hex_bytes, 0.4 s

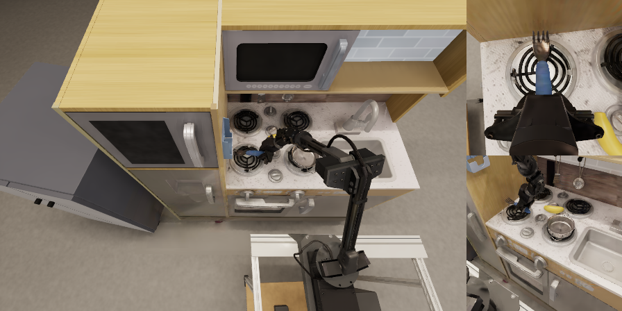R 99 708 352, -46 89 8, 14 -1 99, 23. Camera 767, 0 90 44, 100 0 0

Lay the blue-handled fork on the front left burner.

7F97DD87B8228187B1FFF
